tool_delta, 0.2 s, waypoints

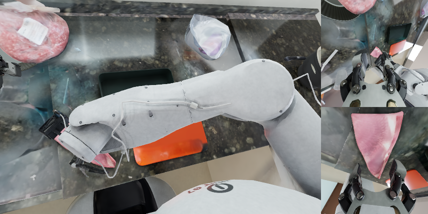R 4 695 103, 0 100 1, 54 -1 84, 87. L -190 527 236, 47 84 27, 83 -53 17, 37. Camera 710, 29 90 33, 95 -30 0

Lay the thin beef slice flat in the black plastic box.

R500500507500500500501 L500500500500500500499
